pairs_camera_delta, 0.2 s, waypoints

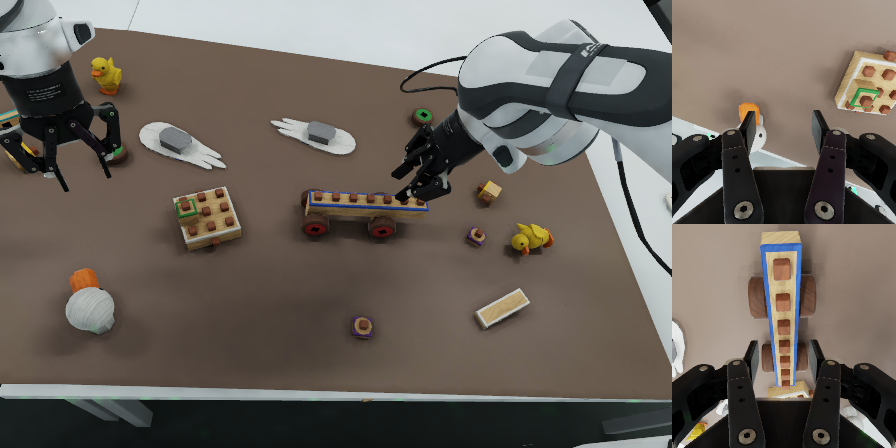R 113 -68 769, -57 47 67, 4 83 -55, 47. L -359 -67 628, -2 73 68, 83 -37 42, 54. Camera 714, 16 -52 -84

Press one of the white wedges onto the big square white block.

R: position x=+0 y=+0 z=+0 | L: position x=-70 y=+26 z=-40 rotation rx=-1.6 ry=+0.1 rz=-9.3 grip=-1
